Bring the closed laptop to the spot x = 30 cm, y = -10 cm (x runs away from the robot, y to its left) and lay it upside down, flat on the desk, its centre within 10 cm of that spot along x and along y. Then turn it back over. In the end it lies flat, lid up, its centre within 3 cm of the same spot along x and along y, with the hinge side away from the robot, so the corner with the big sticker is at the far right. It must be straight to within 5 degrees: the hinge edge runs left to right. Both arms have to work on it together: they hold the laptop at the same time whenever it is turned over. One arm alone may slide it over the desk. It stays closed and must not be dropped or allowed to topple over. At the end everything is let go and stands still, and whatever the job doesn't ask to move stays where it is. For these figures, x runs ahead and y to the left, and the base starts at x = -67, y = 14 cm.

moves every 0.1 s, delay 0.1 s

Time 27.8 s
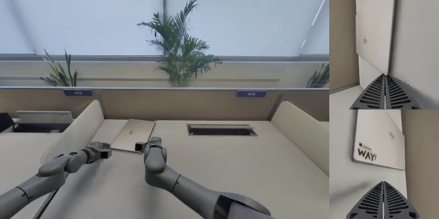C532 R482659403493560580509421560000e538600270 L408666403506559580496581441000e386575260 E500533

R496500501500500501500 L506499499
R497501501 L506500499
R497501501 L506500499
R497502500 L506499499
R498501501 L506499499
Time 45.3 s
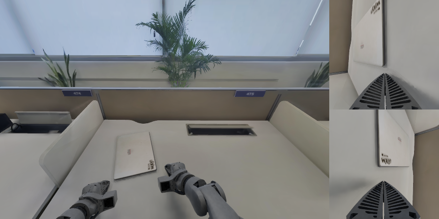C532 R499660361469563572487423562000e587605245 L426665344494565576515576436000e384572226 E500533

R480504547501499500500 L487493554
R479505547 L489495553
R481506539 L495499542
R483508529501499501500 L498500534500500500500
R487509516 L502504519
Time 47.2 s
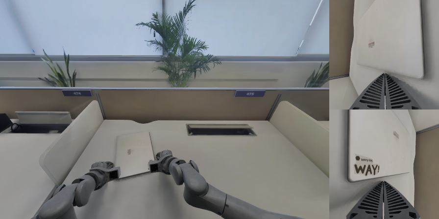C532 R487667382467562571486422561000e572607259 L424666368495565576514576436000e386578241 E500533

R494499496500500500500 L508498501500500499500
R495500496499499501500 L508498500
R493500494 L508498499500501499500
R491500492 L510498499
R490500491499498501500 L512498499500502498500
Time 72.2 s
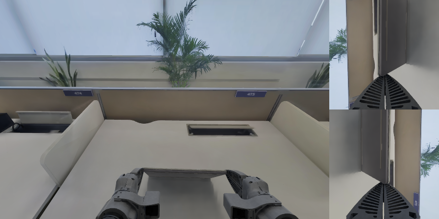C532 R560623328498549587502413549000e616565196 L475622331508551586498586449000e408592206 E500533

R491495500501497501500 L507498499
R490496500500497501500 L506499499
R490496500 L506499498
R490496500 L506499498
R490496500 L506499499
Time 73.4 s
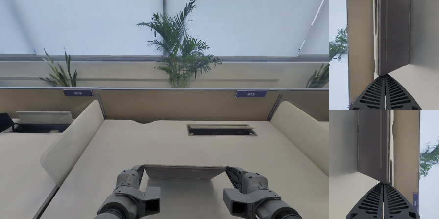C532 R561620334497550587502413550000e615569199 L475620336508551586498586449000e410596211 E500533

R492492523500498500500 L506496522499501499500
R493493524499498500500 L506497523
R493494524 L506498523498501499500
R493497524499498500500 L506500523
R493498524498498500500e494521522 L506501523498502500500
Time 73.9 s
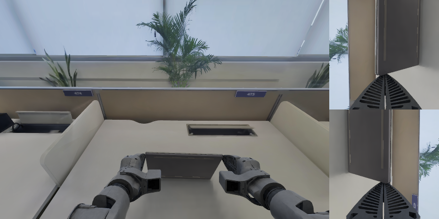C532 R561619344498551586502414551000e614578206 L475618347508552585499586448000e414601220 E500533

R493500523498497501500e493520520 L506503523497502500500
R493501523498497501500 L506504522497502499500e512509518
R493503522498497501500 L506505522498502499500e511508516
R493503522498497501500 L506506521498502499500
R493504522498497501500 L506507521497502499500
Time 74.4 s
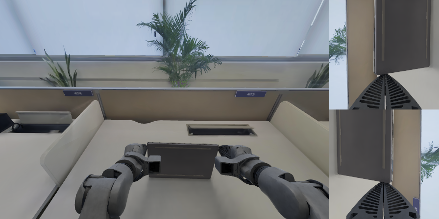C532 R561619356496553585502415553000e612586217 L476619359509554584498584446000e417605230 E500533

R493504522498497501500 L506508522497502499500
R493505522498497501500 L506508521498502499500
R493506521498497501500 L505509521498502499500
R493506521499497501500 L505509521498502499500
R493507521499497501500 L505510521498502499500
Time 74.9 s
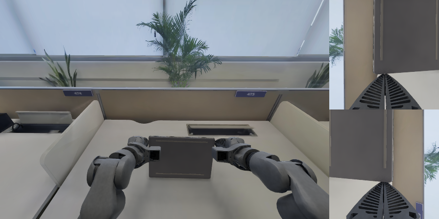C532 R562623369494555583502417556000e609591228 L476623371511556582498582443000e419606241 E500533

R493508521499497501500 L505510521
R493508521 L505510521498502499500
R492508520499498501500 L505511520
R492509520 L505511520e505501513
R492509520 L505512520
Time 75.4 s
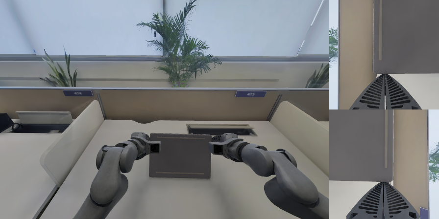C532 R562628378493557582502418557000e607594235 L477628380512558581498581442000e419606248 E500533

R492510519500497501500 L505512519
R492511519 L505513518
R492512518 L505514518
R491513518 L505515518
R491513517 L505516517
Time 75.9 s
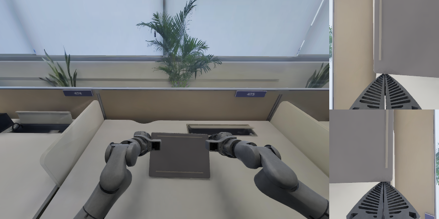C532 R562636387492557581502418558000e603597241 L477636390512558580498581442000e422606253 E500533

R491514516 L506517516499501499500
R491514515 L506517515
R491515514 L506517514
R490516514 L506518514
R490517513 L506519513
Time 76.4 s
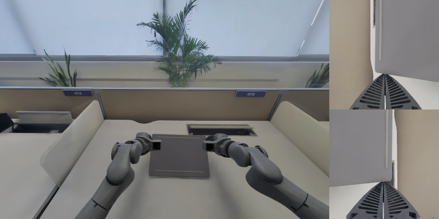C532 R562646394492557582502418558000e599600245 L477646397512559580498581441000e423606257 E500533

R490517512 L507519512
R490518510 L507519510
R491519509 L508520509
R491520507 L508521507
R491521506 L509521505
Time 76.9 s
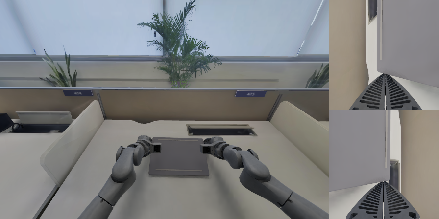C532 R562658400492557582501418557000e594602248 L477658403512559580498581441000e425605260 E500533

R490520504 L509520504
R490518502 L509518503
R490512501 L509512501501502499500
R489506500 L509507500
R489502500 L509502500
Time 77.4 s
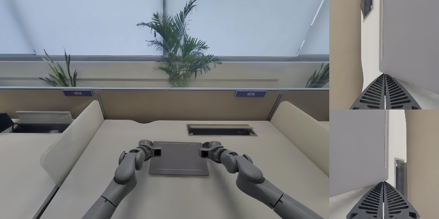C532 R562665401493557582502418557000e591603249 L477664404512558580498581442000e426606261 E500533

R489500499499497502500 L509500499
R489499499499497502500 L509499499
R489498499 L509499499
R489498499 L509499499
R489498499 L509499499
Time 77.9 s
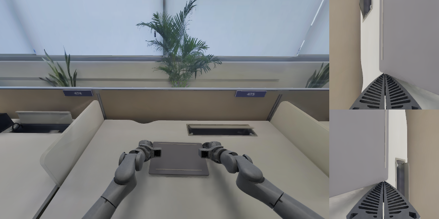C532 R562665401492558581502419558000e592603249 L477665404512558580498581441000e426606260 E500533

R489498499 L509499499
R489498499 L509499499
R489501495 L509501495
R489503490 L510503491
R490504485 L511504486499502498500
R491505482 L512503483
R494505479499498501500 L515503480
R497505477498497501500 L518503478499501499500
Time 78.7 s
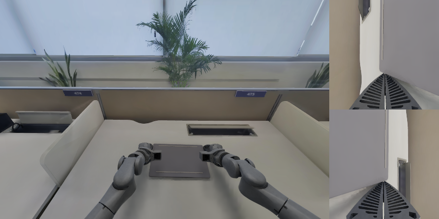C532 R563666396492557582501418557000e594603245 L478666399513558580499581442000e426607256 E500533

R500504477498497501500 L521503477
R501504478498497501500 L522503477
R500504478499497502500 L521503477499501499500
R500503478499497502500 L520502477
R500503478499497501500 L520502477499500499500
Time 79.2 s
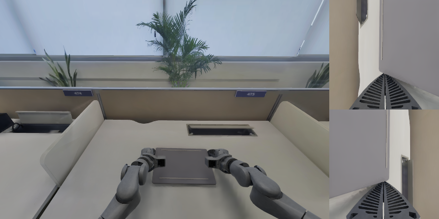C532 R568667387491558581501419558000e599600237 L483666389512558580499581442000e428608250 E500533

R500503479499497501500 L520502478
R501502483 L517501481
R501501486 L514501484499501499500
R502501491499499501500 L506501491500500500500
R504501496500500500500 L498501497500499501500
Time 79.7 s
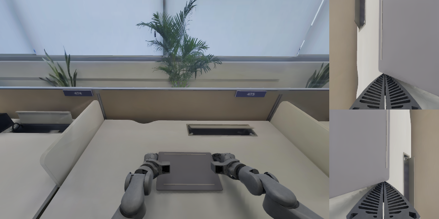C532 R572667381490558581500419558000e603596231 L487666382511558580500581441000e429609244 E500533

R508499494 L490497495
R514495490499500500500 L483494492
R510491474498502499500 L483490477499497502500
R504488460498503498500 L490488463499496502500
R501496446498502498500 L496492450499497501500
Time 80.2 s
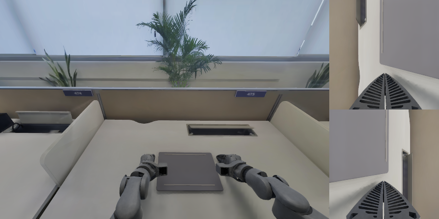C532 R577662373493558581501419558000e607592223 L482661375508558581500581442000e427608236 E500533

R501501438 L498498442498498501500
R499503438 L500503440
R498504440 L501504442
R498503451 L501502453
R499501461499500500500 L500501462e492490475
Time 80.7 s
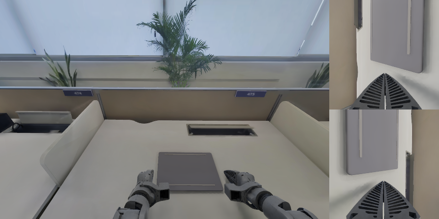C532 R577661346495559581500419559000e610581204 L482660347506559580500580441000e424605218 E500533

R500498477 L499500477500499501500e493493486
R500498487501501500500 L498499487
R500497496 L499499495
R499499498 L499499498
R498499499
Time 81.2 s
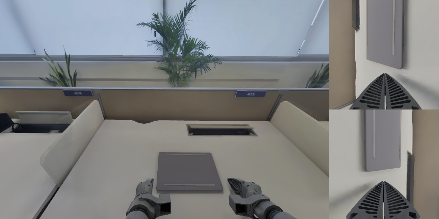C532 R577660341496558581501418558000e610577199 L482660342505559580500580441000e423603213 E500533

hold
hold
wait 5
R499503499 L501504499501501500500
R498506499 L502508499
R496510498500502499500 L503516497499502500500
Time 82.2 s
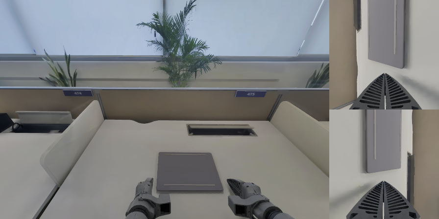C532 R576661340495558581501419558000e609578198 L482660342505558581500582442000e423602213 E500533

R495512497 L504518498
R494512498501502500500 L504516499499502500500
R494511497 L504514500
R493507498 L506508500
R493503500 L509505499
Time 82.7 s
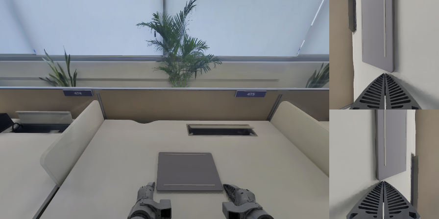C532 R571667337497558582502418558000e606581198 L484667341507559580498581441000e422603213 E500533

R493501500499500501500 L510502498500501499500
R494501498 L508501498500502499500
R492501497 L508501497
R491501497500498501500 L510501496
R491501498 L510501496
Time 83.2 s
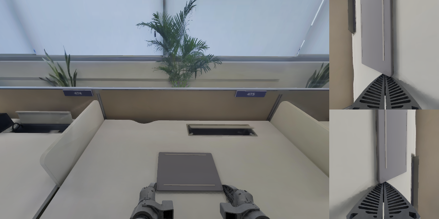C532 R571667337498558582502418558000e605582197 L486667341507558581498581441000e423603213 E500533

R491501498 L509502496
R491501498 L509502497
R491501498 L509501497
R491501499 L509501497
R491501499 L509502497
R491501499 L509502497
R491501499 L509501497
R490499498 L510499497
R488497497499498502500 L511497497500502498500
R488490497500498502500 L512490497500503498500
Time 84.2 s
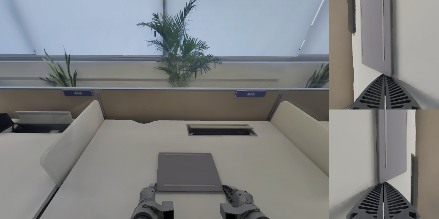C532 R570667337498558582502418558000e605581197 L485666340507559581498581441000e423603213 E500533

R488483499500498502500 L513483498500503498500
R488479499500497502500 L512479499501502498500
R488478499501497502500 L512477499501502498500
R488479498501497502500 L512478498500503498500
R488479498 L512478498501503499500
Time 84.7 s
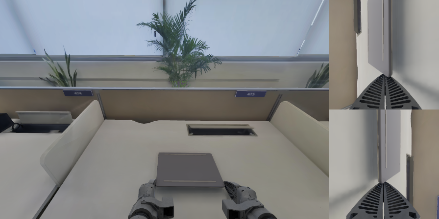C532 R570657337497556583502417556000e608578196 L485657340508558581499582442000e423602212 E500533

R488479497 L512478498501503499500
R489479497501498502500 L512479497501502499500
R489478498 L511478498501502499500
R489478498501498501500 L511478498501502498500
R489477498501498501500 L511477498502503498500
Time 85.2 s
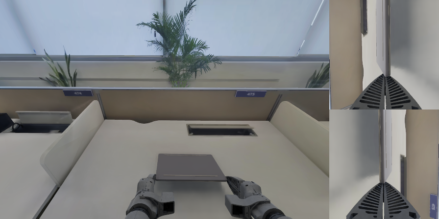C532 R570646337497555584502416555000e610573194 L485646341507555583499583445000e422602211 E500533

R490477498502498501500 L511478497502503499500
R489477498502497501500 L511479497501503499500
R490477499501497501500 L511479498
R489477499501498501500 L511478498501503499500
R489478498 L511478498502502499500
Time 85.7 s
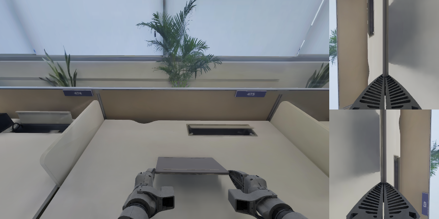C532 R570635337498552585502415552000e611569193 L485635340508553584499585447000e422601210 E500533

R490477499502498501500 L511478498
R490477499502497501500 L511478498501503499500
R490477499502497501500 L510479499501503499500
R489479499501497501500 L509480499501502500500
R490484500 L509486499
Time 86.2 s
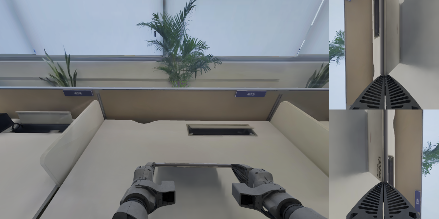C532 R570624337498550587502413550000e612566191 L485624340508551586498586449000e424602210 E500533

R490488501 L509491499
R490494500 L509496499
R490496500 L509498499
R490497499 L509499499
R490497499 L509499499
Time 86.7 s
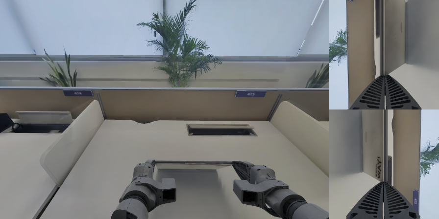C532 R570622337498550587502413550000e613565191 L486622340508551586499586449000e425602210 E500533

R490498500 L509499499
R490498500 L509500499
R490498500 L509500499
R490498500 L509500499
R490496504501498501500 L509498502
R490494507 L509496506
R491492513 L509494512
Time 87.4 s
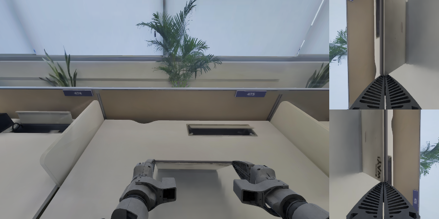C532 R570621338498549587502413549000e613566193 L486621341508551586499586449000e426603212 E500533

R492490518 L509492516
R493490522 L509493520
R494491523499498500500 L510494522
R494493524 L510496523498503499500
R494494525 L509499523497503499500e518509520
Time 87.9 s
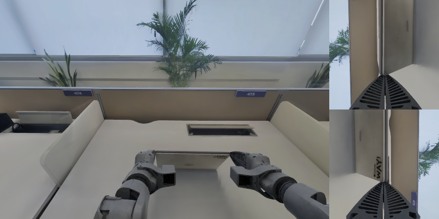C532 R571617348498550587502413550000e615572203 L486618351508551586499586449000e430607220 E500533

R495497525498498500500 L509501523498502499500e519508517
R495499525498498500500 L510503522497502499500
R495501525498498500500 L510505522497503499500
R496503524498498501500 L510506522497503499500
R496504523497498501500e499511525 L510508522497503499500e514504518
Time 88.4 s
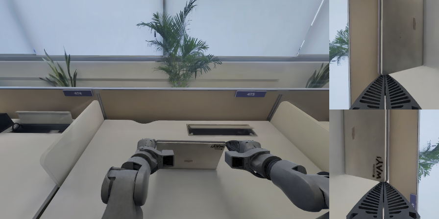C532 R571616361497551586502414551000e618577217 L486616364509552585499585448000e435610231 E500533

R496505523497497501500 L510509522497503499500e516503516
R496505524498497501500 L510509521497503499500
R496506523498498501500 L510509521497503499500
R496507523498498501500 L509511521496503499500
R496507523498498501500 L509512521497503498500
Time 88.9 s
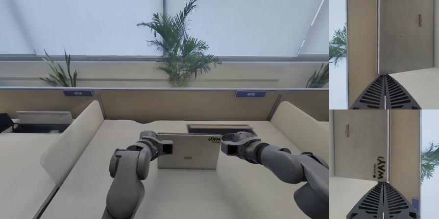C532 R571618373495553584502416554000e617582228 L487619376510555583498584445000e439611240 E500533

R496509523498498501500 L509512520497503498500e508500516
R496509522498498501500 L509513520497503499500e509500515
R495510522498498501500 L510513520497503499500
R495511521498498501500 L509513520498503499500
R495512520498498501500 L509514519498503499500
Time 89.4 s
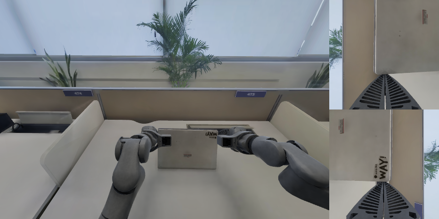C532 R572623384493555583502417555000e615585238 L487624387512557581498582443000e441610249 E500533

R495513520498498501500 L510515519498503499500
R495514519498498501500 L510515519498502499500
R494515519 L510516518
R494516518 L510517517
R494516518 L510517517499503499500
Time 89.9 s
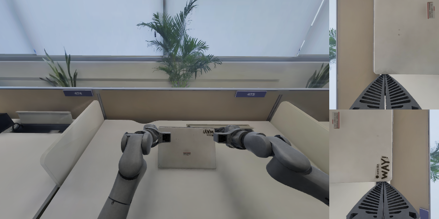C532 R572630394493556582502418557000e611589246 L487631397512558581498581442000e442609256 E500533

R494517517 L510518516499503499500
R493518517 L510518516
R493519516499498501500 L510519515
R493519515 L510519514
R493519514 L511519513
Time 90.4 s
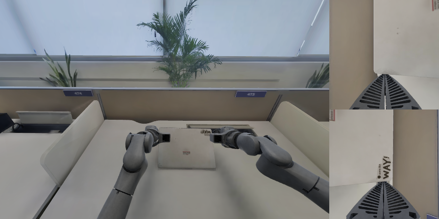C532 R572640402492557582502418558000e606593251 L488640405512558580497581442000e442608261 E500533

R492519514 L511519513
R492520513 L511520512
R492520512 L511520511
R491520511 L511520510
R491521510 L511520509
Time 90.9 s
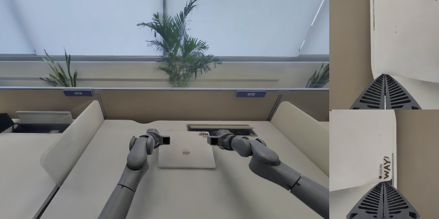C532 R573651408493558581502419558000e601596256 L488651411512559580497581441000e442607265 E500533

R491521508 L511521508
R490521507 L511521507500502498500
R490520505 L511519505500502498500
R489519504 L511518503
R489513502 L511512502
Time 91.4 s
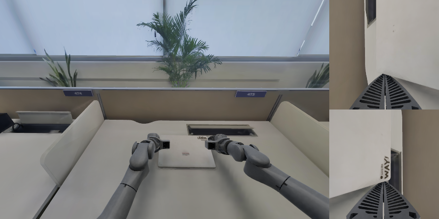C532 R573662411493558581502418558000e597598258 L488662414512559580497581441000e443606267 E500533

R489508501500498502500 L511506501501502498500
R489503500500497502500 L511501501501502498500
R489500500500497501500 L511499500
R489499500 L512498500
R489499500 L512497500
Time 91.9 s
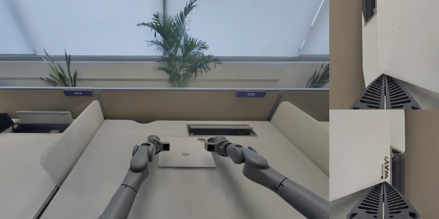C532 R573665411492558581502418558000e596599258 L488665414512558580497581441000e443606267 E500533

R489499500 L511497500
R489499500 L511497500
R489499500 L512497500500502498500
R489499500 L512497500500502498500
R489501495 L512499496
R488503491 L511501492
R488505486 L511503487
R488505483499498502500 L512503485
R490504481499498502500 L513502482
R492503480499497502500 L515500480500502498500
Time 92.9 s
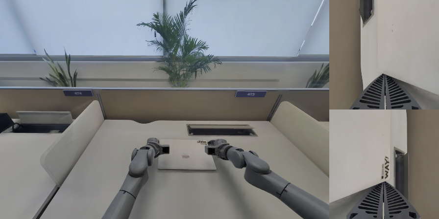C532 R572666405492558581502419558000e597599254 L488666408513558580498581441000e443608262 E500533

R493503479499497502500 L516500478
R494502479499497501500 L517500477499501499500
R494502478499497501500 L517501476
R495502478 L518501476
R495502478 L518501476
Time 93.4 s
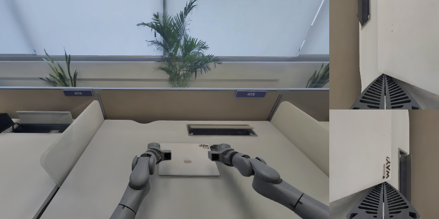C532 R574667396491558581500419559000e602597246 L489666399511558580499581441000e443610254 E500533

R495502478500498502500 L518501475499501498500
R495501479500497502500 L518501475
R500500500500500500500 L500500500500500500500
R500500500 L500500500
R499498498 L500498501
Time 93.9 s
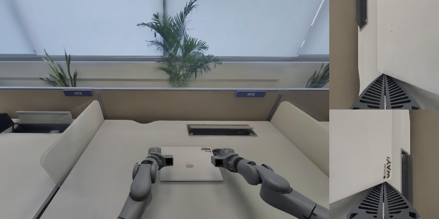C532 R575667391491558581501419558000e604596241 L490666394510558581499581442000e444611248 E500533

R499500497 L501500498
L501502499
L501502499
L501502499
R502499499 L499501499
R505498497500499501500 L496500498
R511492494 L490495494
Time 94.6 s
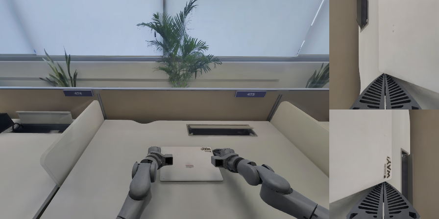C532 R576667390490558581501419558000e606595240 L489665393511558581499581441000e443611247 E500533

R515487493499500499500 L485491491500499499500
R512484491499502498500 L487487487500497501500
R511484489500503498500 L491485483499497502500
R508489491500503498500 L495488487
R507494494 L497492493500498501500
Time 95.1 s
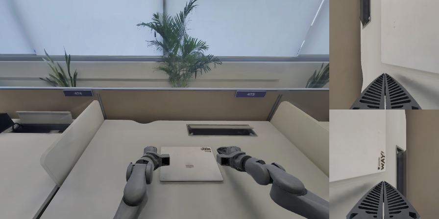C532 R581659386493558581501418558000e610591237 L484659387508559581499581441000e441611243 E500533

R504496498 L498497496
R503499499
R502501499
R503501500
R503501500
R502501500
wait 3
R501496498499500500540 L499493501500500500540
R501491497499500500540 L498486501501500500540
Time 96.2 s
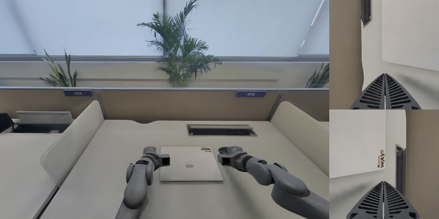C532 R582657385494559581501419559012e612589235 L484657386506559580499581441013e441611240 E500533

R502481488499499500540 L494474494501500500540
R504476479498499500540 L491466487500500500540
R507480462497499499540 L489467472500500500540
R508486449497499500540 L488472459500501500540
R507490449498499500540 L489481455499501500540
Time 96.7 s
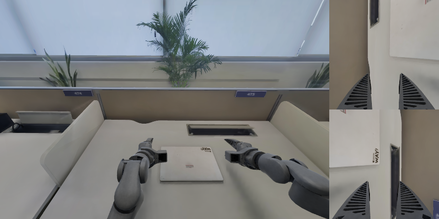C532 R587642375495559581501419559091e618581227 L479642377506558581501581442093e439610234 E500533

R507493452498499500529 L490485458499501501528
R504492469499499500513 L494491472500501501511
R501493482500499500500 L496495483
R499494494 L499497493
R497500497 L500499498
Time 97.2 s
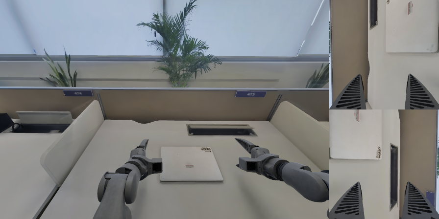C532 R591636363495558581501419559119e620572214 L475637364506559581500581441119e435608222 E500533

R496501499
R496500499
R496500499
R496500499
R498500499
hold
